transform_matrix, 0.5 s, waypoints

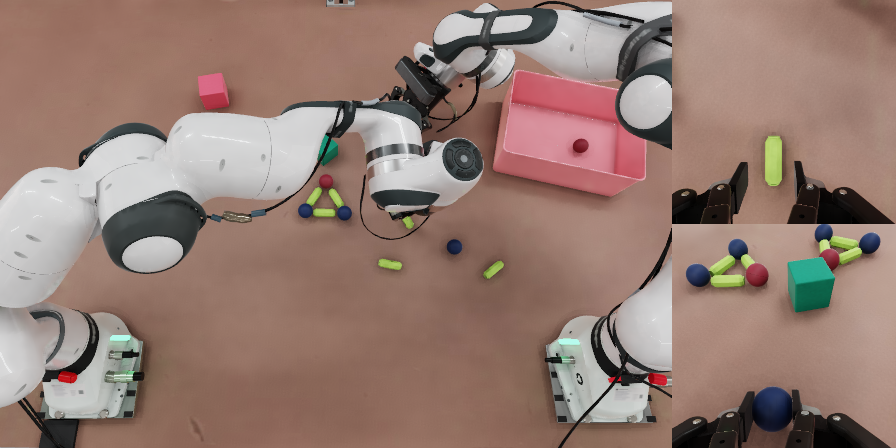R 527 -118 33, -36 59 -72, 86 51 0, 35. L 301 -151 62, 18 8 -98, 42 -91 0, 42. Camera -107 9 1032, 36 1 -93, 1 -100 0
right matrix: -0.368 0.857 -0.360 0.527 0.619 0.515 0.593 -0.118 0.694 -0.005 -0.720 0.033; gripper: 0.035
left matrix: 0.890 0.419 0.181 0.301 0.411 -0.908 0.083 -0.151 0.199 0.001 -0.980 0.062; gripper: 0.042

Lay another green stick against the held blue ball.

right matrix: -0.368 0.858 -0.358 0.531 0.618 0.513 0.595 -0.116 0.695 -0.002 -0.719 0.028; gripper: 0.000
left matrix: 0.890 0.419 0.180 0.300 0.411 -0.908 0.083 -0.151 0.198 0.000 -0.980 0.061
